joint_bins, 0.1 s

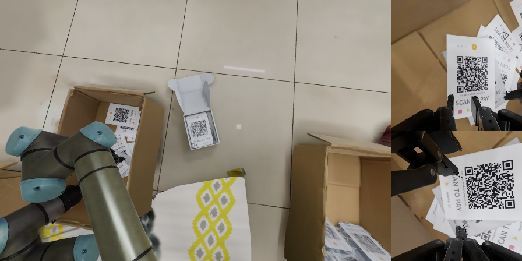R joints 127 -39 55 -84 -100 -268, 509 279 59, -18 -36 -92, 76 55 -36, 0. L joints 101 -83 137 -162 -107 142, 431 350 62, 33 -23 -91, 66 -63 40, 27. Camera 548 -55 711, 14 1 -99, 2 -100 -1

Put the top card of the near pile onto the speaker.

128 128 129 126 128 127 0 128 128 128 128 129 127 78
